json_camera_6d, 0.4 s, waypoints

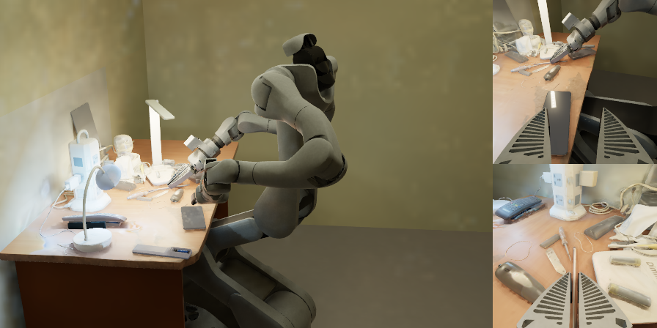R -301 82 2109, -73 68 -8, -39 -32 86, 11. L -128 124 1778, -14 26 95, 98 -6 16, 93. Base. Camera 818, 0 -94 -34
{"right": {"position": [-0.301, 0.082, 2.109], "rotation": [-0.560, -0.662, -0.498, -0.390, -0.320, 0.864], "gripper": 0.011}, "left": {"position": [-0.128, 0.124, 1.778], "rotation": [-0.100, -0.963, 0.251, 0.985, -0.060, 0.163], "gripper": 0.093}, "base": [0.000, 0.000, 0.000]}

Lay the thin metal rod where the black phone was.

{"right": {"position": [-0.301, 0.082, 2.109], "rotation": [-0.562, -0.661, -0.498, -0.390, -0.319, 0.864], "gripper": 0.000}, "left": {"position": [-0.128, 0.124, 1.778], "rotation": [-0.100, -0.963, 0.251, 0.985, -0.059, 0.164], "gripper": 0.094}, "base": [0.000, 0.000, 0.000]}
